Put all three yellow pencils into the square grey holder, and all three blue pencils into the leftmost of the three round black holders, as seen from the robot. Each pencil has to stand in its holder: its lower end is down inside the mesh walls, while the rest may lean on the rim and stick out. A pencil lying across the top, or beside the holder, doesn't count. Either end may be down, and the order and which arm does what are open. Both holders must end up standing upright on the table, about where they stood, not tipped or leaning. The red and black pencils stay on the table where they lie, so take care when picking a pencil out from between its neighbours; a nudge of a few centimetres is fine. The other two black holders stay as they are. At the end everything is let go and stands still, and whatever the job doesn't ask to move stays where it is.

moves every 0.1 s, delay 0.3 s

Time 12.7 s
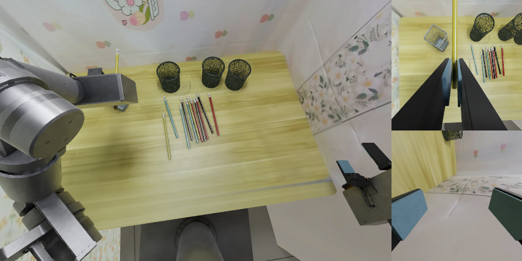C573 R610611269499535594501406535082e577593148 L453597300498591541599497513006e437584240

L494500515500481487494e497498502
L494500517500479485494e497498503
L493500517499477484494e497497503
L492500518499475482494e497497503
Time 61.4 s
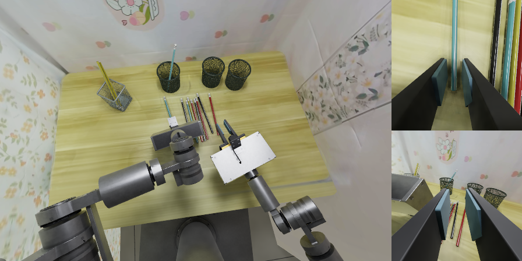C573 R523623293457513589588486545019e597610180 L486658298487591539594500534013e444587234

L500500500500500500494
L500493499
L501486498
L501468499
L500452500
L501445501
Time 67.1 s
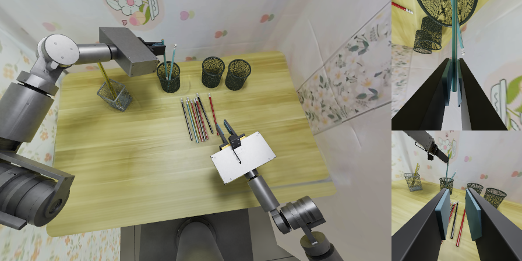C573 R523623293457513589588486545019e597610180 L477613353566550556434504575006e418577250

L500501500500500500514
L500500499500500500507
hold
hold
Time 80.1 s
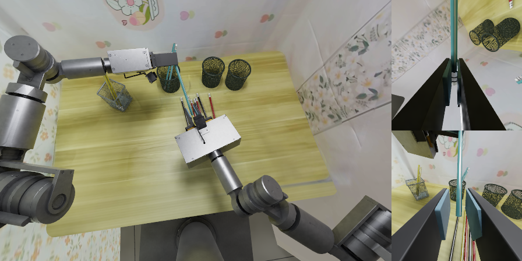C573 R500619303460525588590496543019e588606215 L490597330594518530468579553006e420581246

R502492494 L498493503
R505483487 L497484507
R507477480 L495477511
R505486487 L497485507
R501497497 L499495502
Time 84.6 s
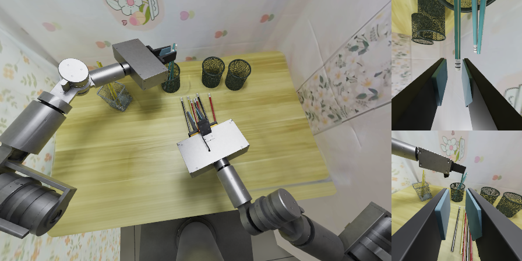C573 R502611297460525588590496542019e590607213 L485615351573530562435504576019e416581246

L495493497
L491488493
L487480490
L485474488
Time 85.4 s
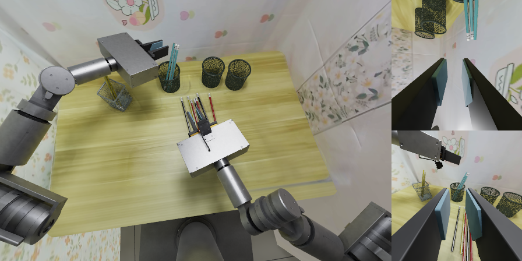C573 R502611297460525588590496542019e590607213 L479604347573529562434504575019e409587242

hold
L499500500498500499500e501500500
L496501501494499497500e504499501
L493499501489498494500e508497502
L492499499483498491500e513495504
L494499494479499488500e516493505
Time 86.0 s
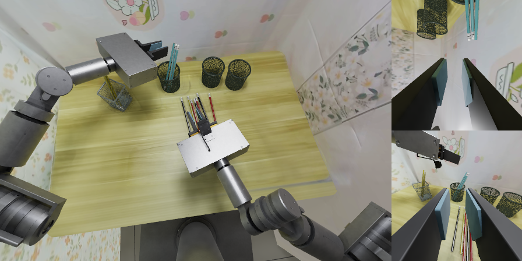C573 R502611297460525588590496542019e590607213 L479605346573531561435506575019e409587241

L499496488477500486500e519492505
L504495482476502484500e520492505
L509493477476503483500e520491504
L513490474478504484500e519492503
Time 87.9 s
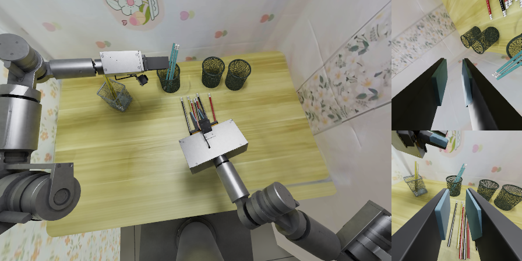C573 R505620300466536587592495538019e587606214 L483601330591527531460578548019e426580245

R499553471469504494500e473485510
R495538469475502496500e479488507
R496522478484500498500e487492504
R497506491494500500500e495497501
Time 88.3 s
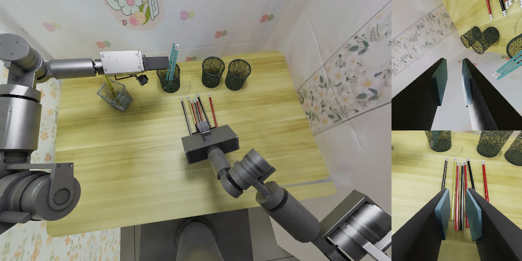C573 R509651295485579560596497528019e575600218 L483601330591527531460578548019e426580245

hold
hold
hold
hold
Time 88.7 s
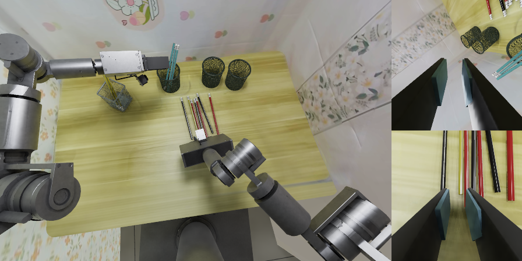C573 R508656289487586548596499528019e571598220 L483601330591527531460578548019e426580245

R496501503500500499488
R492502505500501499488
R492501505500501500495
R496502503
R499503501
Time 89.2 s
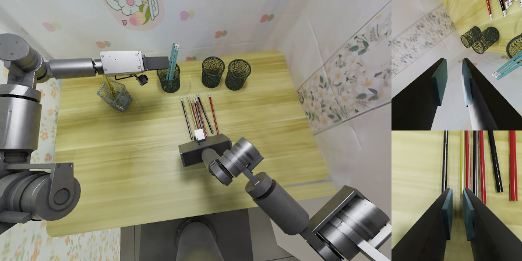C573 R507657289487587548596499528009e570597220 L483601330591527531460578548019e426580245

R500504500e505499507
R499504500e505499508
R501501502501500500515
R505501502500500500515
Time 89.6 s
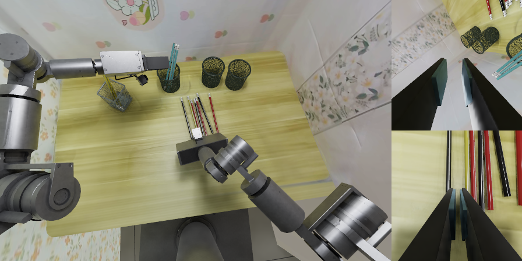C573 R505658290487587548596499527004e568595221 L483601330591527531460578548019e426580245

R506500502500500500506
R506500502
R505500502
R505500501e508500508
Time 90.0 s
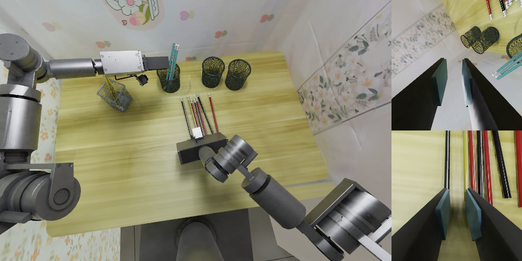C573 R506658291487586549596499527019e570595223 L483601330591527531460578548019e426580245

R504500501e508499508
R502500504
R499500503
R499500504
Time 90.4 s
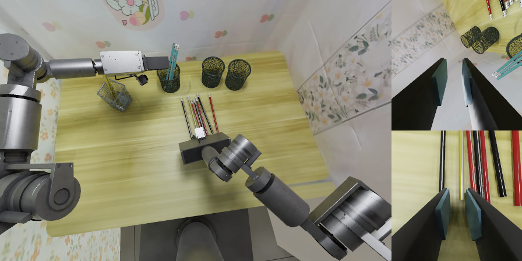C573 R507658291487587548596500527019e572596225 L483601330591527531460578548019e426580245

R499500504
R499500503
R499500502
R499500502e502496508
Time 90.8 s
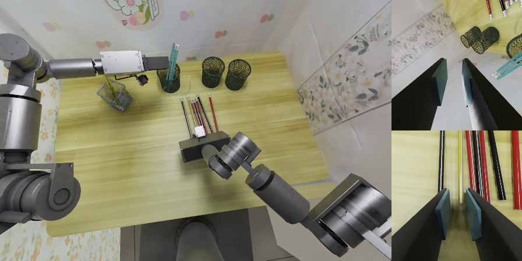C573 R507658292487587548596500527019e572595226 L483601330591527531460578548019e426580245

R499500503e502496509
R500499504
R500499502
R500500502
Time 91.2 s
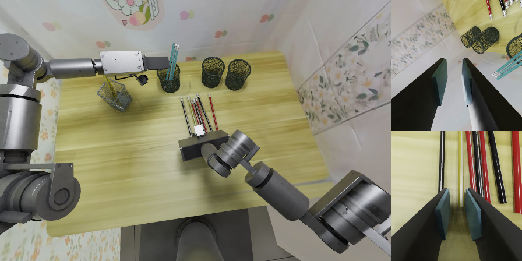C573 R507658293487587548596500527019e572594228 L483601330591527531460578548019e426580245

R499500502
R499500503
R499500503
R499500502
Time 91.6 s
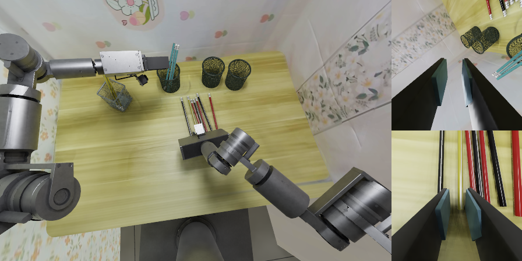C573 R507658294487587548596500527019e572593229 L483601330591527531460578548019e426580245

R499500502
Re502497506
Re503498506
hold
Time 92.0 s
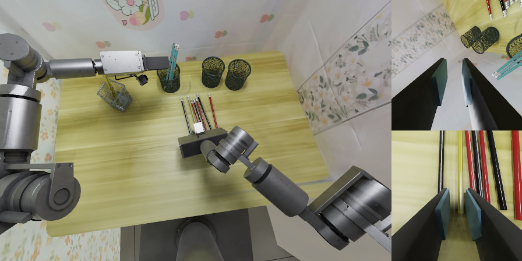C573 R506658295487587548596500527019e571593230 L483601330591527531460578548019e426580245

hold
hold
R500501500
hold
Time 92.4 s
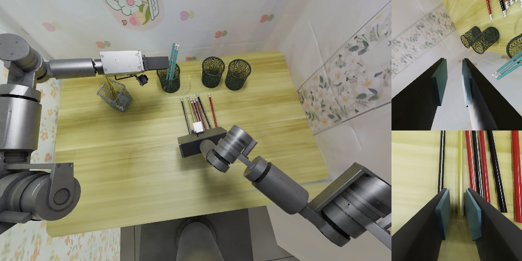C573 R506658296487586549596499527019e572592231 L483601330591527531460578548019e426580245

R500501500
R500500500
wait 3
R500501500500500500480
R500500500500500500480
R500500500500500500494
R500500500500500500494
R500500500500500500494
R501493499
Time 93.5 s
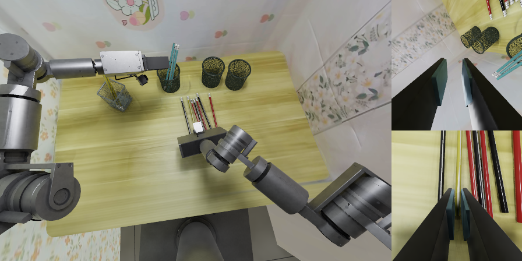C573 R506658296487586549596500527007e572592231 L483601330591527531460578548019e426580245

R501486498
R500481504507497501494
R499478510514494501494
R501478510515493501494
R500478509515493502494
R501478510515493502494
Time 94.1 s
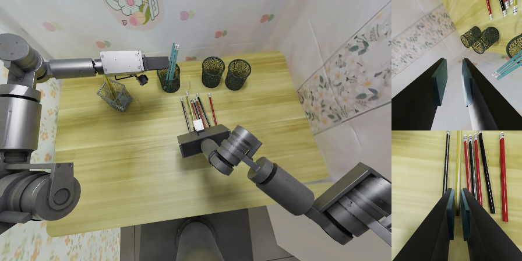C573 R506651297484583554595498530007e575593231 L483601330591527531460578548019e426580245

R501478510515493502494
R501478510515494503494
R501478510515494504494e517511487
R501478510515493504494e516512485
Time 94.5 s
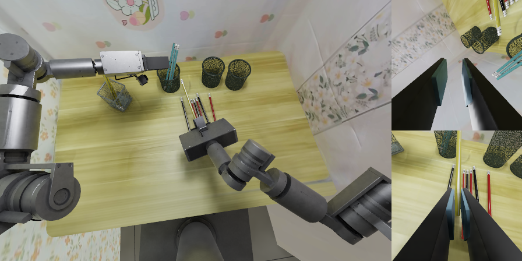C573 R506642302475568569592493539007e583597230 L483601330591527531460578548019e426580245

R501479509515493504494
R501479509515494504494
R501478509514494504494
R501488505508496502494
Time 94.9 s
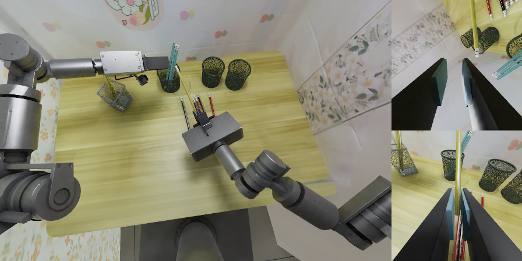C573 R505631306464548580588489546007e591601227 L483601330591527531460578548019e426580245

R502498502e500503493
Re497503493
hold
hold
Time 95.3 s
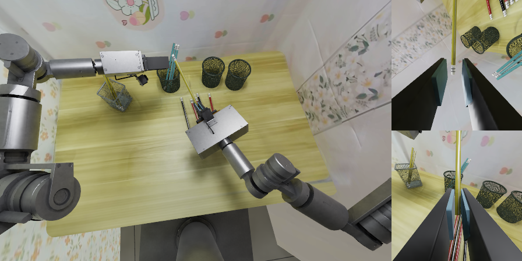C573 R505625309456534583585486551007e597602226 L483601330591527531460578548019e426580245

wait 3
L506501501
L511502503
L513502503
L513502503
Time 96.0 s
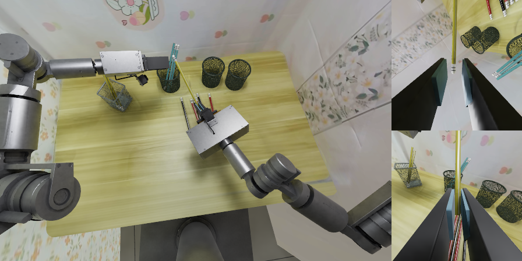C573 R506625309456534583585486550007e597603224 L484601330591527531461578548019e426580245

Re496503492 L509501502
Re495503491 L507501502
L507502503
L505501501500501500481
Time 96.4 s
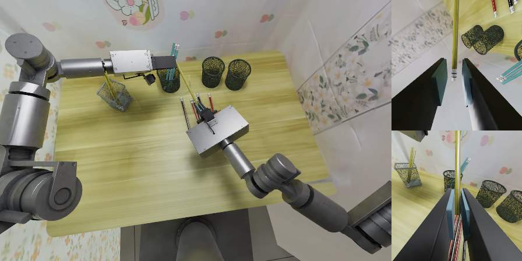C573 R506625309456534583585485551007e596603224 L488602331591526531461579548019e428578246

L501500500500501500481
L500500500499500500494
L500500500499500500495
L500500500499500500495
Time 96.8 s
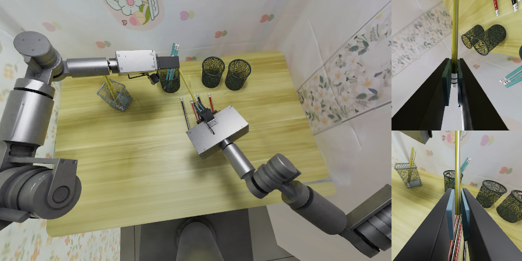C573 R506625309456534583585486550007e596604222 L490603332591527531461578549007e428577247

R500500500500500500514
R500500500500500500513
R500500500500500500507
hold
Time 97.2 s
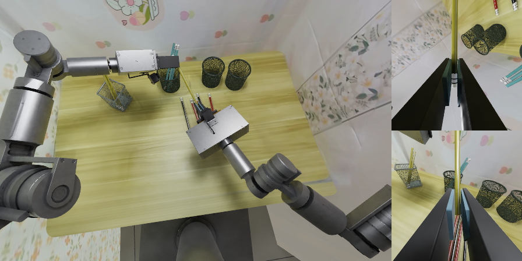C573 R506625309456534583585486550009e596604222 L490603332591527531461578549006e428577247

hold
hold
R501496497 L499496502
R502493494 L497493503
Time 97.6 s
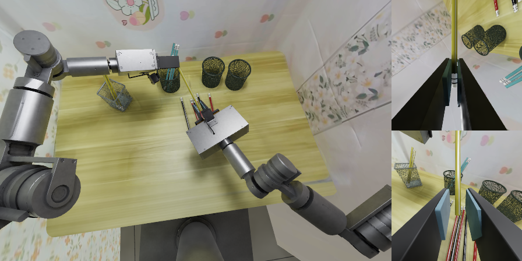C573 R506625309456534583585486550019e596604222 L490603332591527531461579548006e428577247

R505484486 L494484506
R508477480 L491477508
R505485487 L494485506
R501496497 L499496502
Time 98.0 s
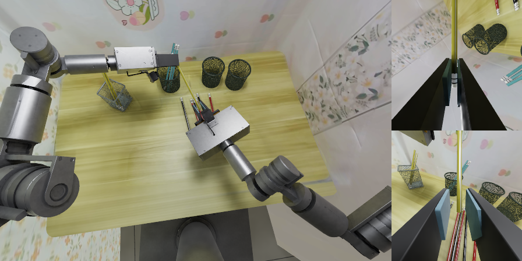C573 R506621306456533584585485550019e596604221 L489600333591527530461579548006e427575248

hold
hold
hold
hold
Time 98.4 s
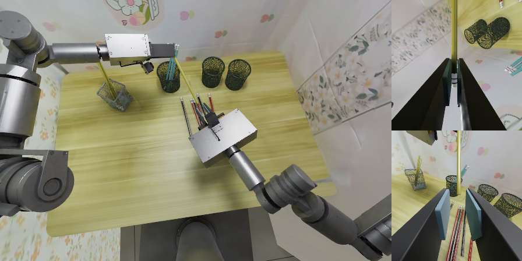C573 R508617302456533584585485550019e598605220 L488595335591527531461578548006e426573250

hold
hold
hold
hold
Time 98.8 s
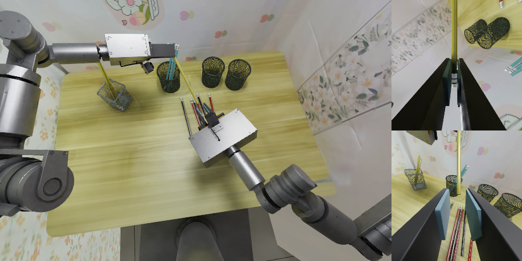C573 R508617302456533584585485550019e598605220 L488595335591527531461578548006e426573250

hold
hold
hold
hold
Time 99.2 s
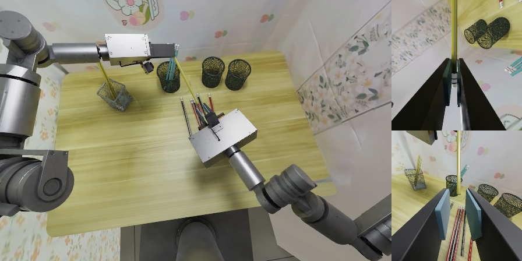C573 R508617302456533584585485550019e598605220 L488595335591527531461578548006e426574249

L497501502502499502495e501503498
L489504507506497506495e502507495
L480506512511494512495e503511491
L472505516514492516495e504515488
L466500517516490517495e505516486
L462494517517489517495e505517485
L464489513515489514495e505515486
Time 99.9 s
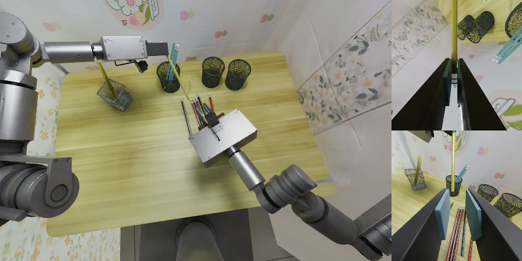C573 R508617302456533584585485550019e598605220 L481597338585535540448566554006e427577247

L470488508512491511495e504512488
L482491504507494507495e502508492
L494497501503498502495e501503497
hold
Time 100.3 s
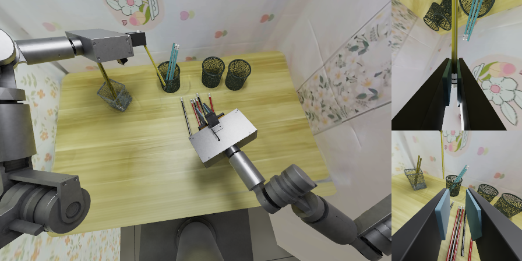C573 R508617302456533584585485550019e598605220 L466594345568542561426539555006e429583242

hold
hold
hold
L493500499501498502495e501502498
